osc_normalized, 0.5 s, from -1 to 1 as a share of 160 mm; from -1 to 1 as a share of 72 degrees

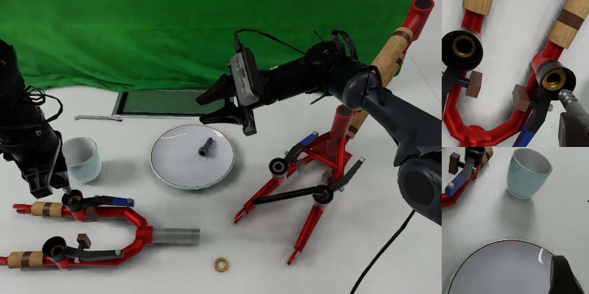R 470 53 149, -2 90 -44, 92 19 34, 34. L 330 278 130, 12 -2 -99, 92 37 11, 21. Camera 33 40 536, 67 -3 -75, 0 -100 3

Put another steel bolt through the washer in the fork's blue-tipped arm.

[0.000, 0.000, 0.000, 0.000, 0.000, 0.000, 0.32, 0.001, -0.002, 0.001, 0.000, 0.002, -0.002, 0.82]
